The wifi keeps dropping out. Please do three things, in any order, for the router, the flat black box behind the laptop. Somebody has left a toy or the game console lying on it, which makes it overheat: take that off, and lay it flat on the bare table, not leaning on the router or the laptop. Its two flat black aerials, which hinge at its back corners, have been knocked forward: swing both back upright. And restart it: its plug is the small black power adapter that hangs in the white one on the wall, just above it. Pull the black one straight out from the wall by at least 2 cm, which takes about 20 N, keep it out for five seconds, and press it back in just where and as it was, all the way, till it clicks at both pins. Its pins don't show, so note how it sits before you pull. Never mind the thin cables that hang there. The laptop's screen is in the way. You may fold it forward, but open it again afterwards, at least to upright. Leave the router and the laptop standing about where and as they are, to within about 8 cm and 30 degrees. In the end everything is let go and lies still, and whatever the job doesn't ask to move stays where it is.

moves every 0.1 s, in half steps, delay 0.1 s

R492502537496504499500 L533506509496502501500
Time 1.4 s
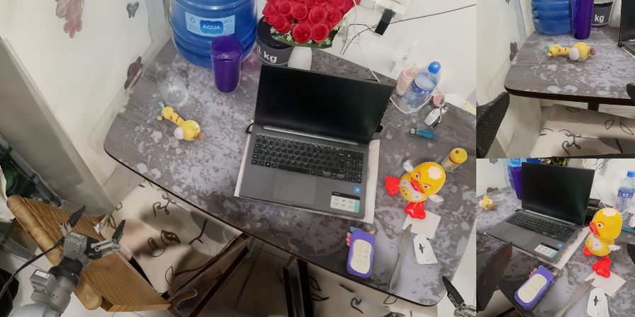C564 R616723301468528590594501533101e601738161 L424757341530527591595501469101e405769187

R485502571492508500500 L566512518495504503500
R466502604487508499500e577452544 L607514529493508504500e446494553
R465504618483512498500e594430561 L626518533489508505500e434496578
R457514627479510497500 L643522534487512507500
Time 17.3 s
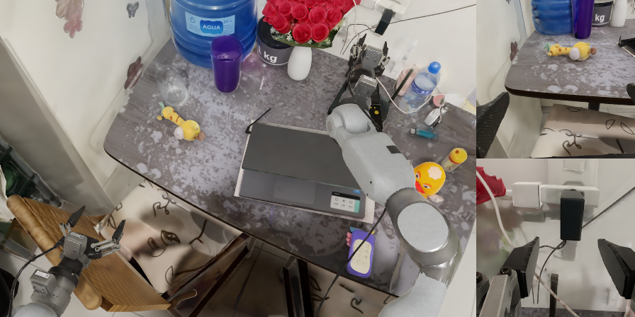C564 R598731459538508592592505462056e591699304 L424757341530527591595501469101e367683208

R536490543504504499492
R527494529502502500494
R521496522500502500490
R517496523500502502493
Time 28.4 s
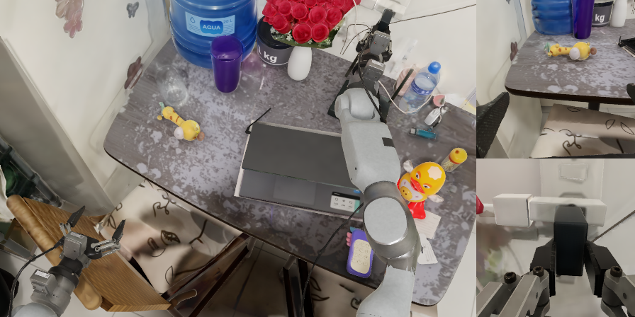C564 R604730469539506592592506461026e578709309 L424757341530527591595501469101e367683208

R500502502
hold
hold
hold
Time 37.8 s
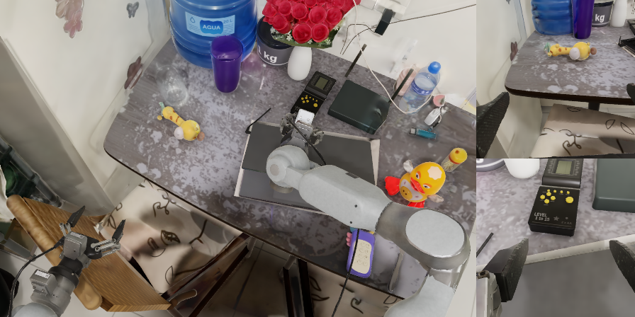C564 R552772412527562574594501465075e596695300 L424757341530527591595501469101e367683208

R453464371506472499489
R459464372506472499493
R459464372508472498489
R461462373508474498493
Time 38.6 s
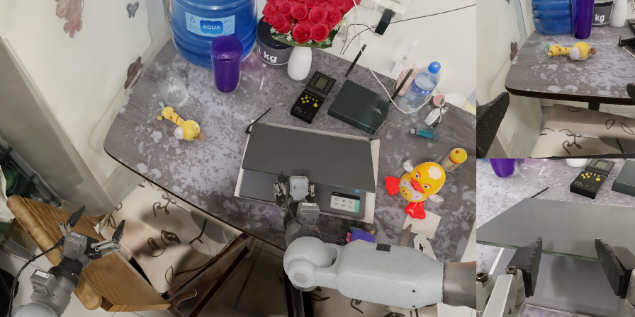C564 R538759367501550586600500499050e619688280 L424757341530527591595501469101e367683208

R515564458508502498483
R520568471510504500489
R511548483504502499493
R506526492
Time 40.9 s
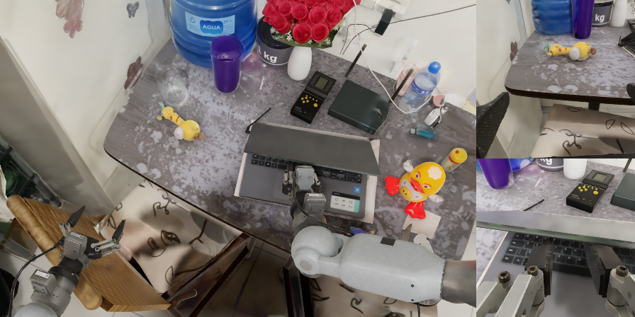C564 R543759380501546589600500499031e619689279 L424757341530527591595501469101e367683208

R523412595506502501500e496488499
R527424603506502501500e492494508
R528434606506502501500
R528450608
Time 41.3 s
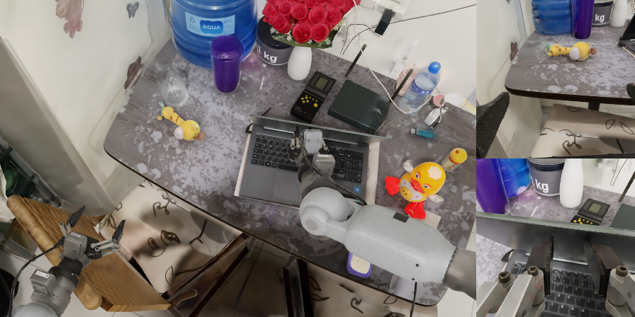C564 R546746397501545589600499499031e618686280 L424757341530527591595501469101e367683208

R531460610
R532474614
R534488613
R532500599
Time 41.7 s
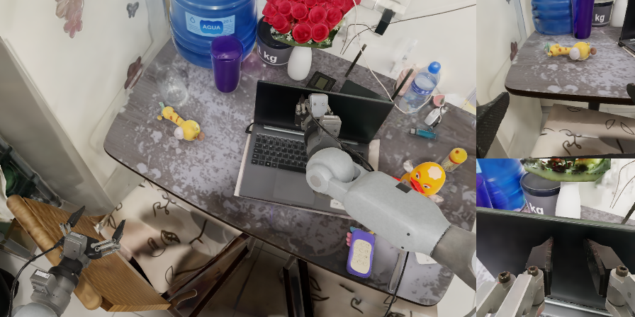C564 R550740421500544590600499500031e612686286 L424757341530527591595501469101e367683208

R531506583
R523504548
R515500519
R505500503
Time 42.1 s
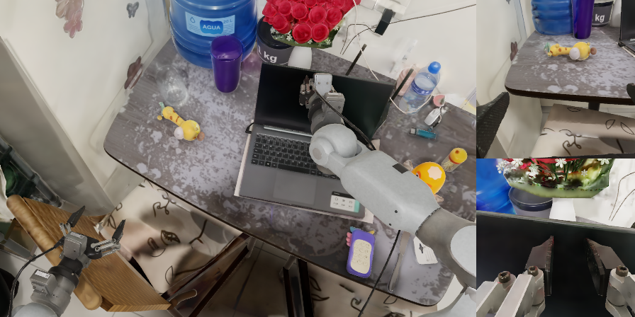C564 R554740431501544590600500499031e607687291 L424757341530527591595501469101e367683208

hold
hold
R501496475500500500515
R499492449500500500515
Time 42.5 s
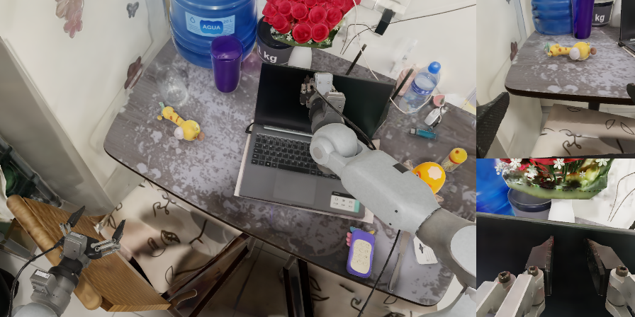C564 R554740430502544590600499498033e608687290 L424757341530527591595501469101e367683208

R492488428500500500531
R488488419500498500523
R485488413498498502535
R489488412498498502524
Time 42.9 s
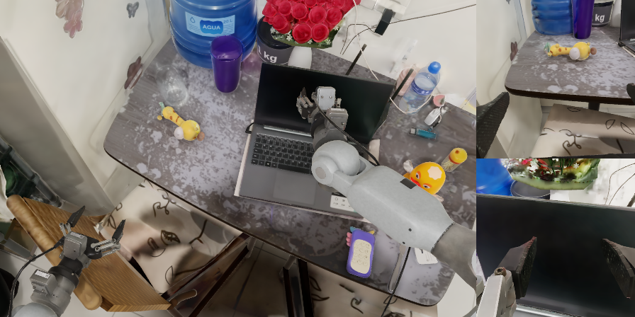C564 R554738417503544590600499497066e614685284 L424757341530527591595501469101e367683208

R486488419500498500531
R488488427500498500520
R488494457500498500512
R494498483
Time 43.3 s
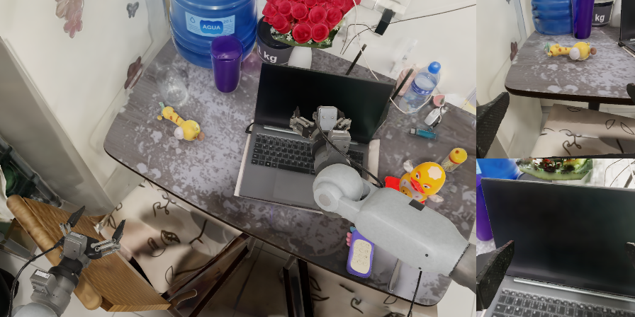C564 R553735402502544590600500498101e620684277 L424757341530527591595501469101e367683208

R499502496
hold
hold
hold
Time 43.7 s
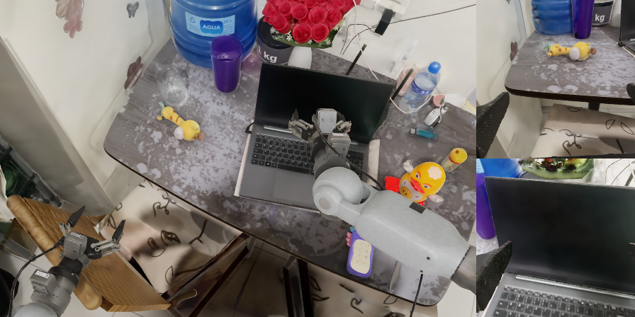C564 R553735402502544590600500498101e620684276 L424757341530527591595501469101e367683208

hold
hold
hold
hold
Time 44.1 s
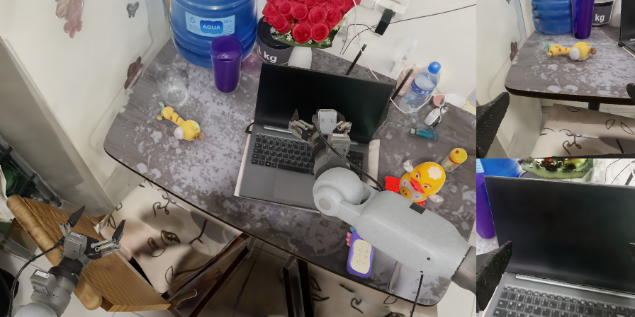C564 R553735402502544590600500498101e620684276 L424757341530527591595501469101e367683208

hold
hold
hold
hold
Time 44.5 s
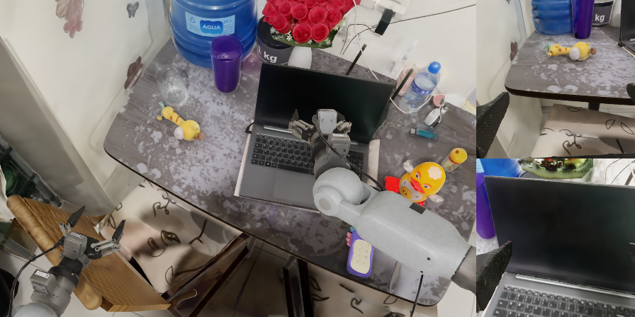C564 R553735402502544590600500498101e620684276 L424757341530527591595501469101e367683208

hold
hold
hold
hold
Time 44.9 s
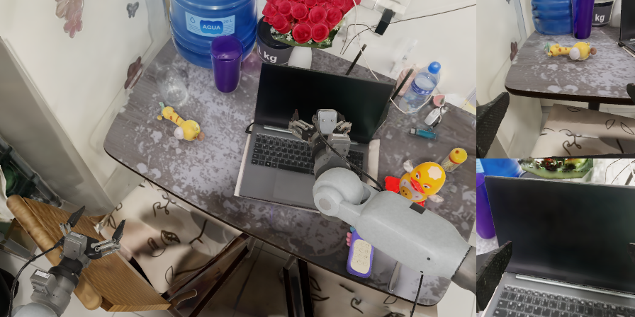C564 R553735402502544590600500498101e620684276 L424757341530527591595501469101e367683208

done
